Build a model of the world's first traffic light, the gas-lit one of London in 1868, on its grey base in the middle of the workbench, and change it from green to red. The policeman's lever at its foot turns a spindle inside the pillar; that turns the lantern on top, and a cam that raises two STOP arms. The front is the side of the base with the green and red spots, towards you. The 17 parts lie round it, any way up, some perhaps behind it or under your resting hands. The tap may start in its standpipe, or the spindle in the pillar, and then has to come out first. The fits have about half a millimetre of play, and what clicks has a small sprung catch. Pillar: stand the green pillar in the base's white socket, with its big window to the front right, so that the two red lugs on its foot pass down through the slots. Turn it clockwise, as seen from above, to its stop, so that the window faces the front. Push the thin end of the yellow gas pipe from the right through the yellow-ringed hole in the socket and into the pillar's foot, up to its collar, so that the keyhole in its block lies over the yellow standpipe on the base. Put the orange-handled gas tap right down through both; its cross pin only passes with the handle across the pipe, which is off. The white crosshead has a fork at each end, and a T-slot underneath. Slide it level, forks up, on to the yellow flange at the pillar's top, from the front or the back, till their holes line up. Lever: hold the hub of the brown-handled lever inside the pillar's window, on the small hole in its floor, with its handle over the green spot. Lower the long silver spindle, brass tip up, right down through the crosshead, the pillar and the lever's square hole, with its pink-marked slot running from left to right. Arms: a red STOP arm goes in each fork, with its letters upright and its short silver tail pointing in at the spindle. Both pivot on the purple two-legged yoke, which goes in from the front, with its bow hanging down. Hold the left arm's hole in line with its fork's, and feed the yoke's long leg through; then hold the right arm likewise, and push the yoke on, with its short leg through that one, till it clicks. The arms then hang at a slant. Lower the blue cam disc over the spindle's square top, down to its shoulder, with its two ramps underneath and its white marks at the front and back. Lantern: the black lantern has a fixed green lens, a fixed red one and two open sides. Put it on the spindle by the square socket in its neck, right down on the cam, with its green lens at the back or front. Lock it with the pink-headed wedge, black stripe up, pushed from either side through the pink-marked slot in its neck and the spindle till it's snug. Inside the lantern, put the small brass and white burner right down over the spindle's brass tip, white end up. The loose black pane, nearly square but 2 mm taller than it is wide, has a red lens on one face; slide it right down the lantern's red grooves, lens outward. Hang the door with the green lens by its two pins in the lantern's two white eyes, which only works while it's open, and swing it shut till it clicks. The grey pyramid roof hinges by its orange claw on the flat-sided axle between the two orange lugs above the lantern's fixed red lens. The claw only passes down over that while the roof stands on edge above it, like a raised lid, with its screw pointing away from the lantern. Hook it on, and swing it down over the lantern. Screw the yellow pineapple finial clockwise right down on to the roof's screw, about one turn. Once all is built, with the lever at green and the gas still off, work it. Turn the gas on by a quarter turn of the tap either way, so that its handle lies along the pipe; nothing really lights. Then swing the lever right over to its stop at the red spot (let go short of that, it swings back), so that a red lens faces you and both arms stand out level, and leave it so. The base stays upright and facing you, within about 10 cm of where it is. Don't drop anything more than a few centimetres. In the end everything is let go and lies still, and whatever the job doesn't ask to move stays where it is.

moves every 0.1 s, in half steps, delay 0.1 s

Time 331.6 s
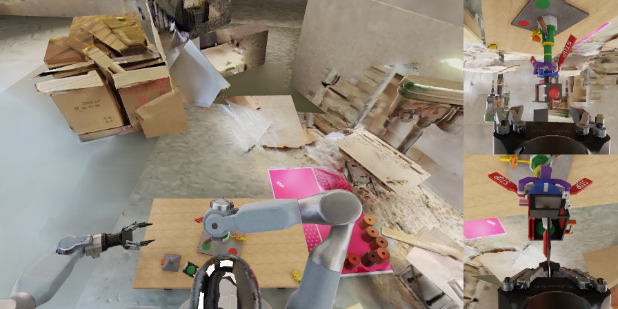C547 R497722390503572570401495510004e580638334 L422742360591523535465497594074e363673261

R528500524499508494497e486462476
R524494522503506495497
R515498516 Le499512492
R508506509500502498497e486482490 Le498514490
